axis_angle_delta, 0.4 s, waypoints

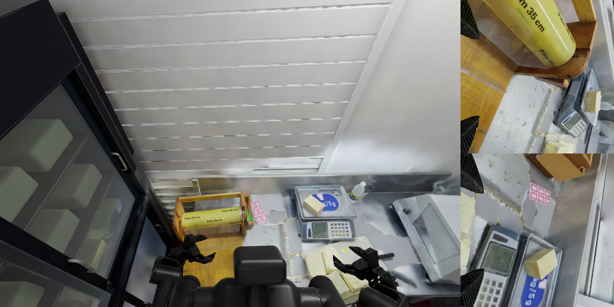R 271 -444 282, 76 31 -57, 39 -92 2, 95. L 339 182 168, 44 -73 -52, -84 -55 7, 95. Camera -115 61 1396, 68 2 -73, 0 -100 -2

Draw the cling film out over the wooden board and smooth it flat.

left position: -3.7 -1.6 -9.3; rotation: 0.39 0.23 -0.89 29.2
